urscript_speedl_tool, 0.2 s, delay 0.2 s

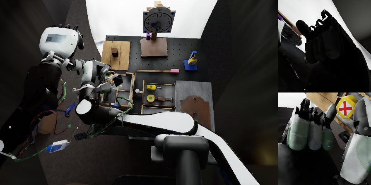R -115 711 340, 32 92 24, 43 8 -90, 33, tips 40 100 69, 43 45 77, 23 76 1, 39 72 -12, 53 71 -25. L -192 536 344, 57 76 32, -3 -37 93, 33, tips 33 -102 76, 36 -46 84, 15 -76 10, 30 -76 -4, 44 -76 -15. Camera 784, 0 93 36, 100 0 0

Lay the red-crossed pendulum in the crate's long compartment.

speedl(in_tool([-0.008, 0.000, 0.022, 0.00, 0.00, 0.00]), a=5) # right
rq_move(255) # right
set_thumb([0.000, 0.000, 0.000]) # right
set_index([0.000, 0.000, 0.000]) # right
set_middle([0.000, 0.000, 0.000]) # right
set_ring([0.000, 0.000, 0.000]) # right
set_little([0.000, 0.000, 0.000]) # right
speedl(in_tool([0.000, 0.000, 0.000, 0.00, 0.00, 0.00]), a=5) # left
rq_move(175) # left
set_thumb([0.000, 0.000, 0.000]) # left
set_index([0.000, 0.000, 0.000]) # left
set_middle([0.000, 0.000, 0.000]) # left
set_ring([0.000, 0.000, 0.000]) # left
set_little([0.000, 0.000, 0.000]) # left
